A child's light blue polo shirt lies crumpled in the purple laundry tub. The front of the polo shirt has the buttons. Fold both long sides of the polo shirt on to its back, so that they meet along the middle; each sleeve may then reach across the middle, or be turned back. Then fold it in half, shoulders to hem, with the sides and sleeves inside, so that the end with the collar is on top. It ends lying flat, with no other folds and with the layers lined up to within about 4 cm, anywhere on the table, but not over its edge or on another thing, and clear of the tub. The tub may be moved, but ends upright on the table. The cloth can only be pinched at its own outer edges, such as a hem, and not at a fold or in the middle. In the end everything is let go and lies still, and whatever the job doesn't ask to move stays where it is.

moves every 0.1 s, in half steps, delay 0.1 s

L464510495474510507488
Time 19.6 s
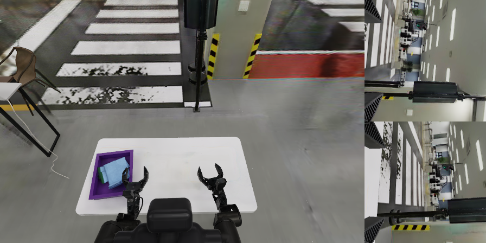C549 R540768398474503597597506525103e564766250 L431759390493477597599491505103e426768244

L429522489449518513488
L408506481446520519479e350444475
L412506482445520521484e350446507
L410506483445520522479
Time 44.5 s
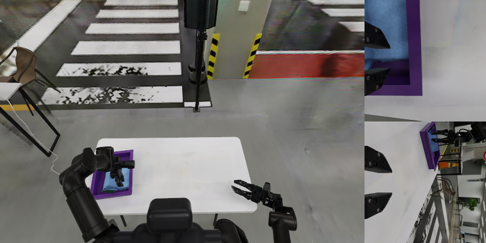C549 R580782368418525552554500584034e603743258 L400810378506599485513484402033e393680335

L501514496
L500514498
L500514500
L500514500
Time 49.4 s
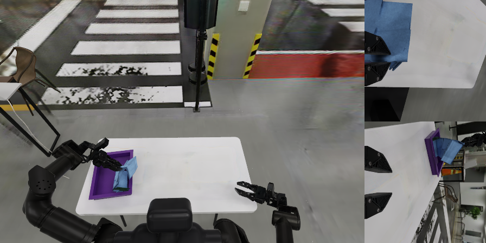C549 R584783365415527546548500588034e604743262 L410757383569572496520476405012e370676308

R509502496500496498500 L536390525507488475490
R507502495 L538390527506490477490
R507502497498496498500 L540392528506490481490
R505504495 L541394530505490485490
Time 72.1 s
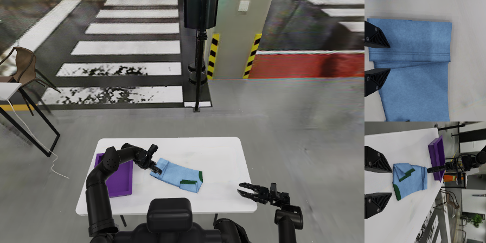C549 R588784363413528541543499590034e606741266 L459817402533594505586473457034e411699347

L502512500
L502510502
L502510502
L502510502e498518500
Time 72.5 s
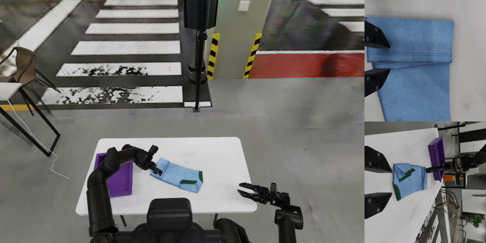C549 R588784363413528541543499590034e606741266 L460819401533594505586473457034e412701347

L504510501e498518500
L504508499
L500500500
L500500500
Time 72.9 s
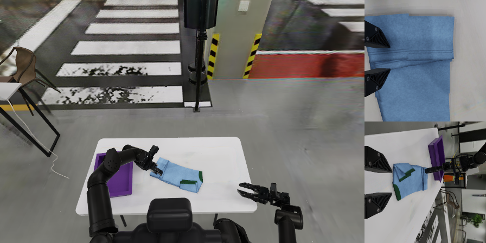C549 R588784363413528541543499590034e606741266 L461820402533594506586473457035e412703347

hold
hold
L500500500500500500465
L500500500500500500465
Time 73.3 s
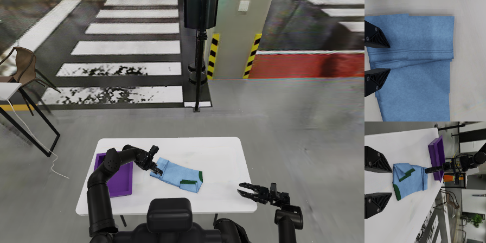C549 R588784363413528541543499590034e606741266 L461820402533594506586473457030e412703347

L500502500500500500475
L498502500500500500488
L498500500500500500488
L500500500500500500488
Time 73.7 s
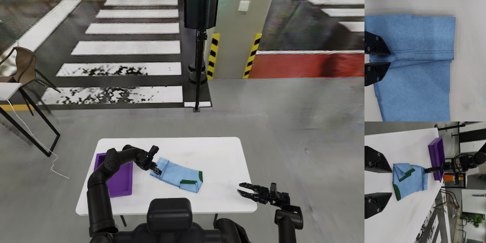C549 R588784363413528541543499590034e606741266 L461820402533594506586473457012e411703347

L498480502
L494460501
L497468506
L501486504
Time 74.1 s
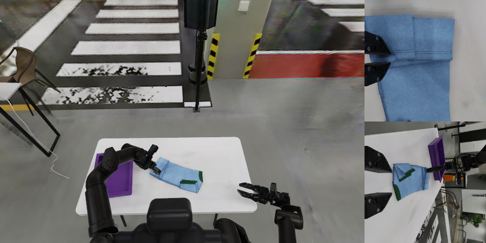C549 R588784363413528541543499590034e606741266 L460816402532594505586473457012e410701347

hold
hold
hold
hold
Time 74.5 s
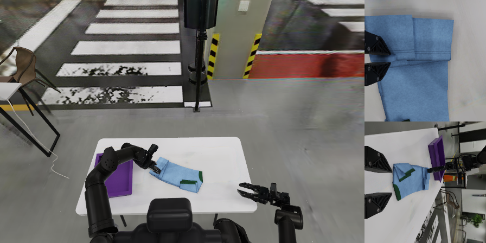C549 R588784363413528541543499590034e606741266 L460815402533594505586473457012e410699347

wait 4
L502480500500504502490
L502458500497508506490
L503452505501514508490
L501458504502518509490
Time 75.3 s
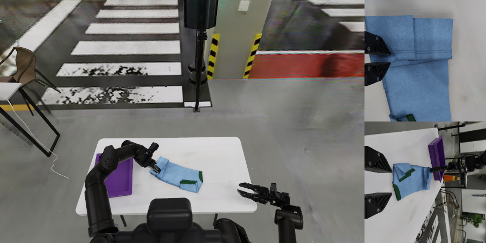C549 R588784363413528541543499590034e606741266 L460810401531595503585474454012e411696347

L500464500502522509490
L502466500504522511490
L502450500504526513490
L502432498502530513490
